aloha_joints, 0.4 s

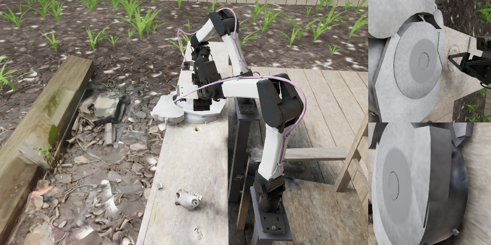R joints -54 125 77 -85 -44 -69, 239 -436 81, 26 81 -53, 9 -56 -82, 89. L joints -56 92 66 -9 10 -73, 244 -96 218, 32 -76 -57, 6 -58 81, 89. Camera 260 964 894, 2 -79 -61, -100 -3 0
[-0.974, 1.613, 1.150, -0.152, 0.169, -1.283, 1.00, -0.935, 2.177, 1.341, -1.491, -0.760, -1.197, 0.99]

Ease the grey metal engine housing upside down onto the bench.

[-0.974, 1.613, 1.150, -0.152, 0.169, -1.283, 1.00, -0.935, 2.179, 1.340, -1.522, -0.765, -1.205, 1.00]
